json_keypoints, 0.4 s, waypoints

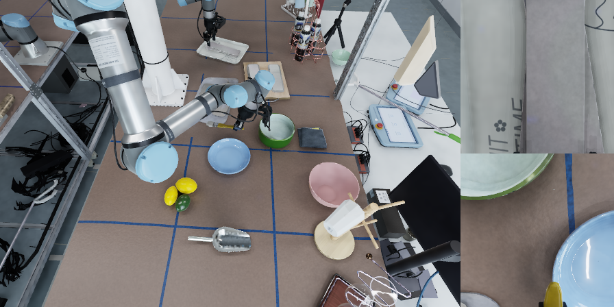R 421 -357 113, -33 5 -94, -16 -99 0, 17. L 227 437 38, 0 0 -100, -43 -90 0, 68. Camera 431 -1119 1007, -3 56 -83, 100 5 0
{"right": {"points": [460.5, -363.7, 225.6, 424.1, -338.9, 112.5, 417.9, -375.6, 112.5]}, "left": {"points": [226.7, 437.5, 157.9, 207.7, 397.5, 37.9, 245.8, 477.3, 37.8]}}

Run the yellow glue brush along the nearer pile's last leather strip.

{"right": {"points": [478.7, -499.5, 200.1, 447.9, -470.9, 87.0, 436.9, -494.5, 87.0]}, "left": {"points": [225.5, 436.7, 145.1, 206.6, 396.5, 25.2, 244.5, 476.3, 25.0]}}
